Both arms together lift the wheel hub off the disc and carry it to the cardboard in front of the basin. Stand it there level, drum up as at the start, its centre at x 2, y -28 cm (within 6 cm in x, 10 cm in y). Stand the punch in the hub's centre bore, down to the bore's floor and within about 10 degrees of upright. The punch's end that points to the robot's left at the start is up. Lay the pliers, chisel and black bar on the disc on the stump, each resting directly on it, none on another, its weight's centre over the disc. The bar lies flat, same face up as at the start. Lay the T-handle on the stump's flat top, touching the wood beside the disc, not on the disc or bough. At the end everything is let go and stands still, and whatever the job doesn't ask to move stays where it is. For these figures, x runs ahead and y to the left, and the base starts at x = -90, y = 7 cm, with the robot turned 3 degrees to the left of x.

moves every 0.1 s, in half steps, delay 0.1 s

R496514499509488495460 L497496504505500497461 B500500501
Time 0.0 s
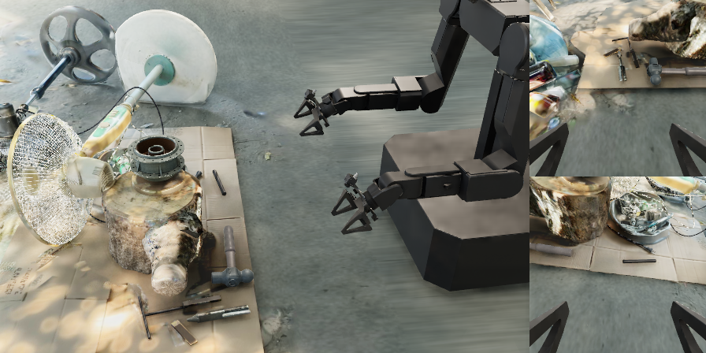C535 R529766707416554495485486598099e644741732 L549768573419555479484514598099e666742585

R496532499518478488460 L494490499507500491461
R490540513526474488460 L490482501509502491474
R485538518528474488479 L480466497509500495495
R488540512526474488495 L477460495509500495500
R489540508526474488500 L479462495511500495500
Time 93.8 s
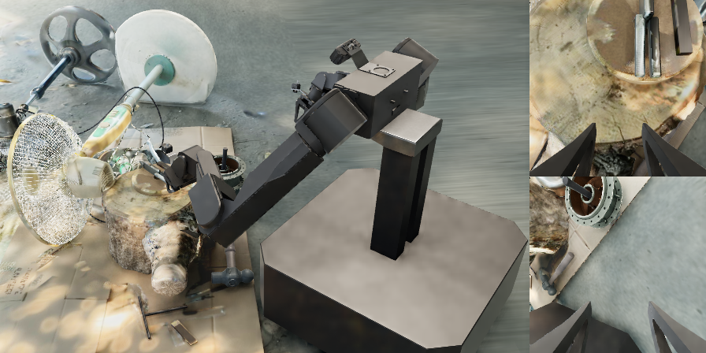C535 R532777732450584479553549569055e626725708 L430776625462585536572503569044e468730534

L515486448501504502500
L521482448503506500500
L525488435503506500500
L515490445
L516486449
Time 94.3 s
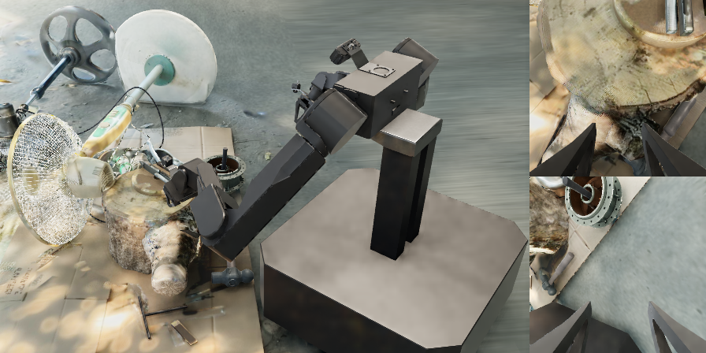C535 R532777732450584479553549569055e626725708 L432778609463586534572504569044e471727519

L520482451506506501500
L528490435502506499500
L514488443e524478446
L516484452e523478449
L519484450504506502500
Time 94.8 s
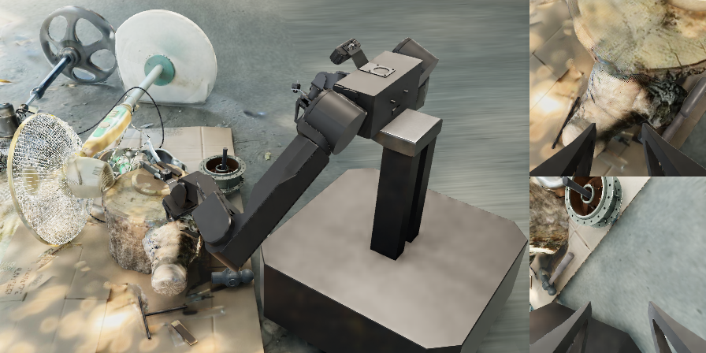C535 R532777732450584479553549569055e626725708 L433778594463587533572504570044e475720506

L529492434500508497500
L510484444
L510482454
L521488453504506502500
L532502434499508498500
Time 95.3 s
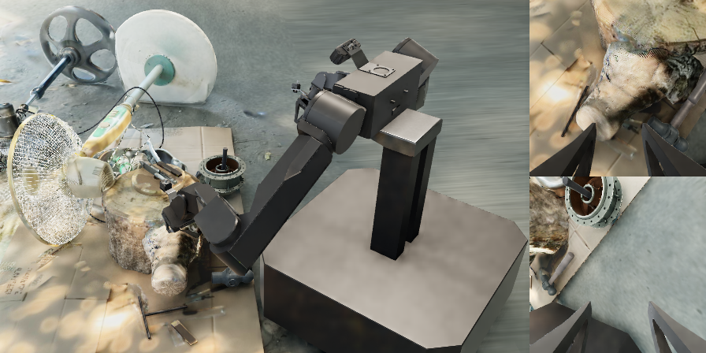C535 R532777732450584479553549569055e626725708 L436778580464587535573502569044e479711496

L516492446
L511492459
L518500458503506500500
L528516435498506497500
L512506450
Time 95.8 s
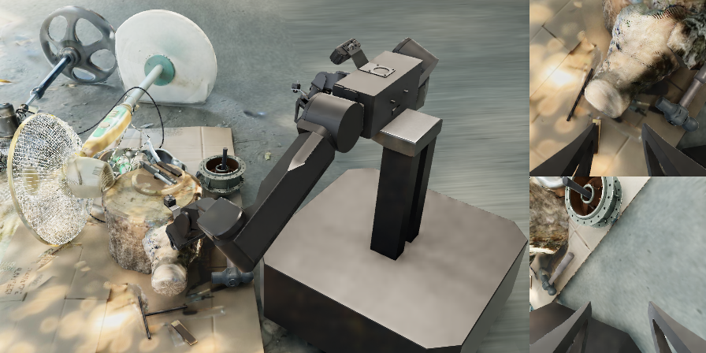C535 R532777732450584479553549569055e626725708 L440782566466587535574502567044e482701488

L507512457e507476487
L507524457500502500500
L515544435
L507528454
L505534458
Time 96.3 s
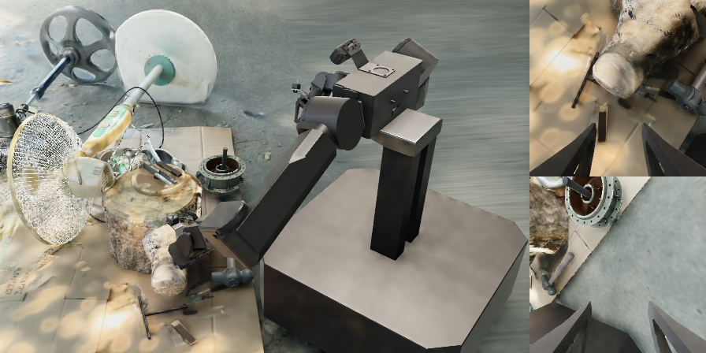C535 R532777732450584479553549569055e626725708 L442788553467588535575502566044e484695485

L507546467499504498500
L514566453496502495500
L511552466
L516556475
L511560479499504498500
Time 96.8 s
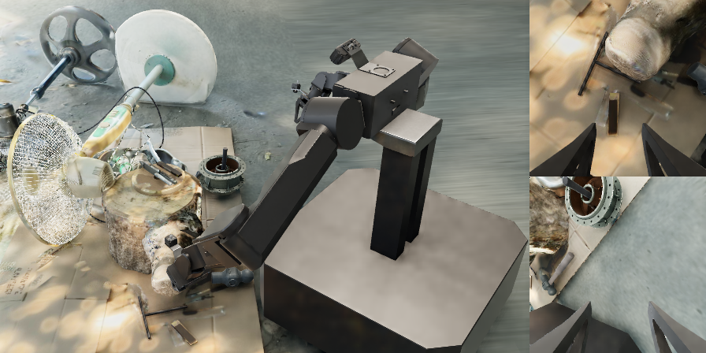C535 R532777732450584479553549569055e626725708 L442798544467588533576503565044e485698485

L510574474
L505550486
L491542495
L489550496502504503500
L488562491
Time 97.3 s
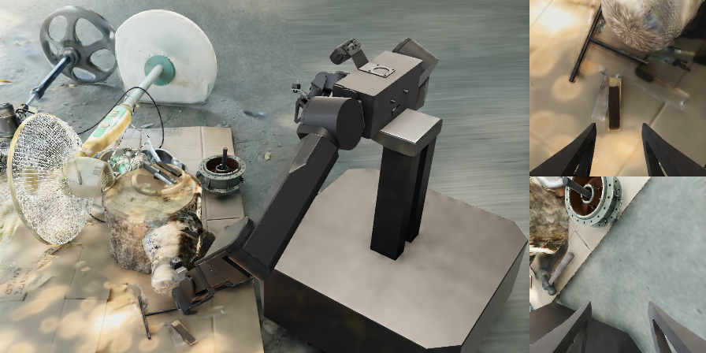C535 R532777732450584479553549569055e626725708 L444813537469590532577503564044e487707486

L500550497
L492536506
L484528518
L479526524
L490524526
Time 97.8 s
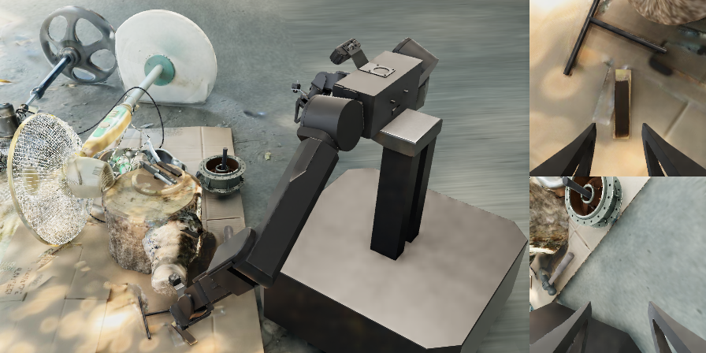C535 R532777732450584479553549569055e626725708 L443824535469590531576503564044e489716490

L491518517
L488512517
L489510519
L492510522
L493510523
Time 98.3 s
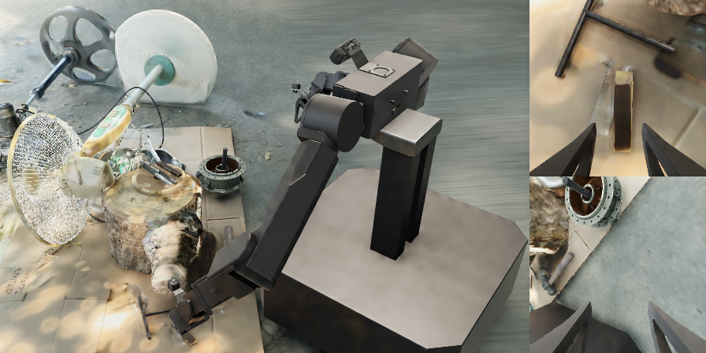C535 R532777732450584479553549569055e626725708 L442830536469590531576503565044e489721493

L492510522
L492502522
L494498518
L495494519
L494494518
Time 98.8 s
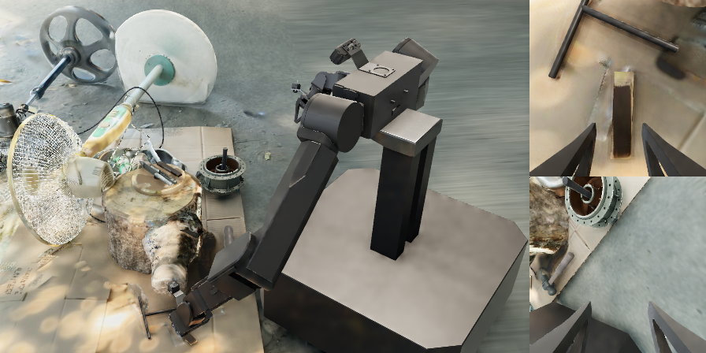C535 R532777732450584479553549569055e626725708 L442832536469590531576503565044e489724494

L495494519
L495494519
L496494518
L500496516
L500498510
L499498508
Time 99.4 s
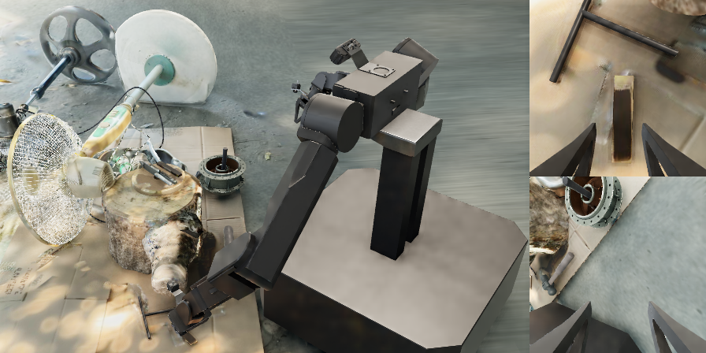C535 R532777732450584479553549569055e626725708 L441832537469590532576504564044e489724495

L499498506
L498498504
L500498503
L500498503
hold
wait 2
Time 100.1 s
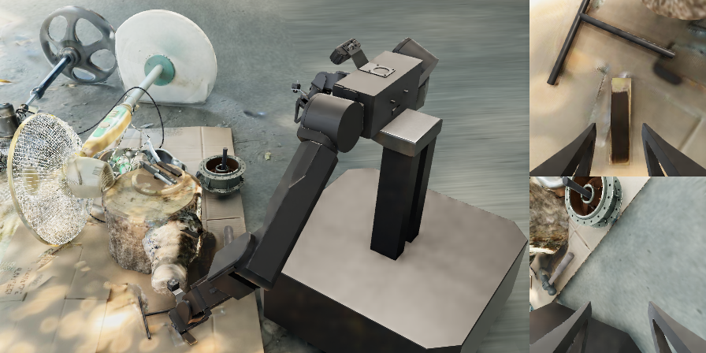C535 R532777732450584479553549569055e626725708 L441832538469589532577503564044e489724495

hold
L498506501
L497510502
L495512504
L496516495496498498500
L497522487496496498500
L496518485
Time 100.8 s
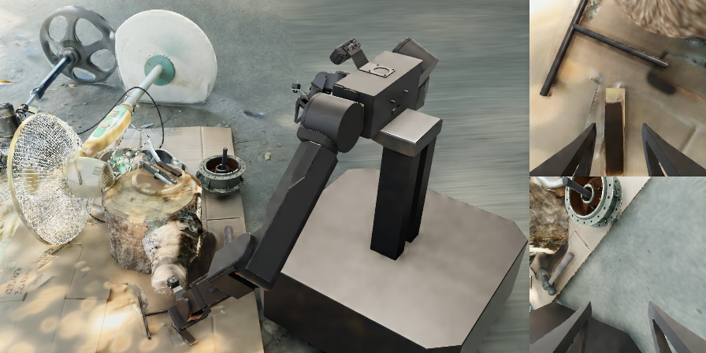C535 R532777732450584479553549569055e626725708 L440832541469589534577502564044e488726496

L500520487
L500522487
L497520487
L499520486
L500522484
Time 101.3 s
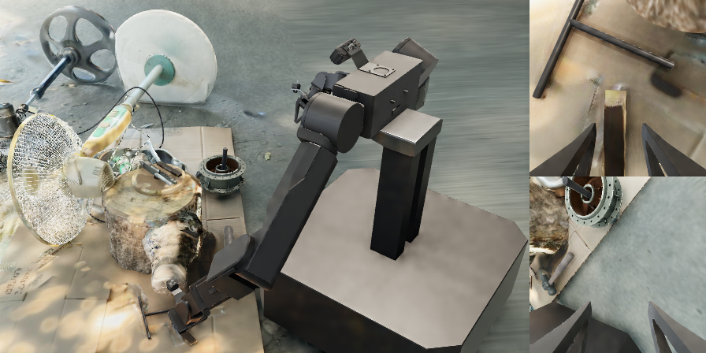C535 R532777732450584479553549569055e626725708 L440835542469589534577502564044e488728498

L500520484
L502518486
L500518484
L499518483
L502518486
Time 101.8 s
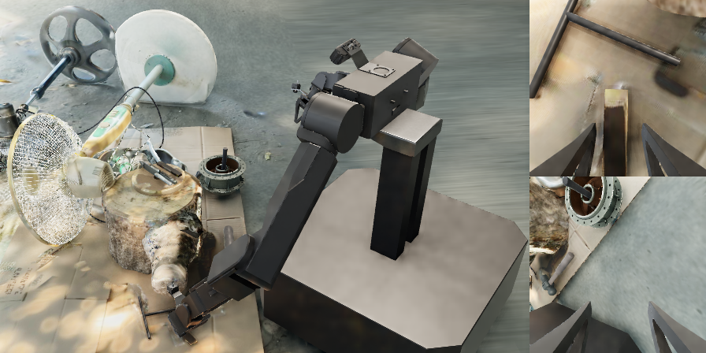C535 R532777732450584479553549569055e626725708 L440838542469589534577502564044e488730500

L502518486
L502520486
L500500500500500500500
L500500500
hold
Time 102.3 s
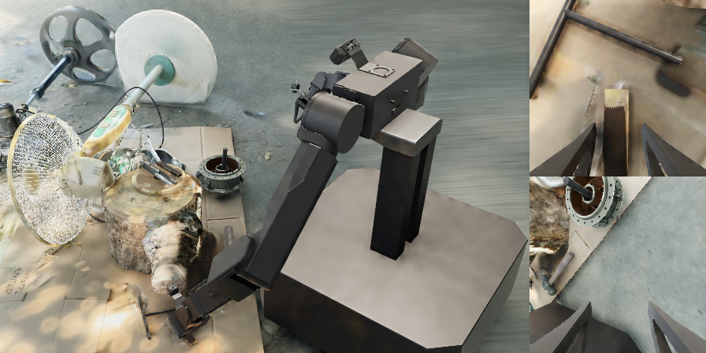C535 R532777731450584479553549569055e626725708 L440838541469588535577502564044e488730501

L502502496
L502502496
L502500496500500500460
L502500496500500500460
L505460491499500498469
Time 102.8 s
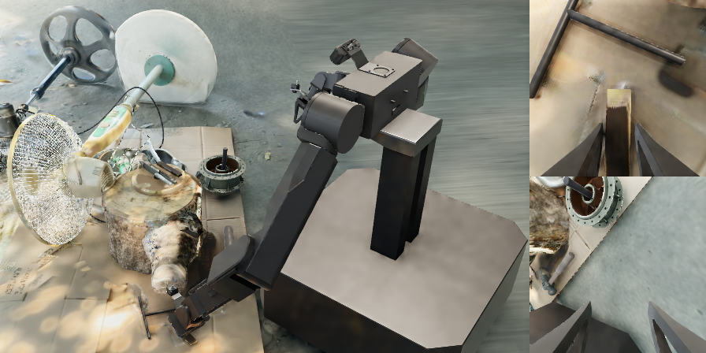C535 R532777731450584479553549569055e626725708 L439838541468588535577502564027e488729500

L510422490499500498477
L512392486501504502477
L503386478500504503477
L506428498
L509474508
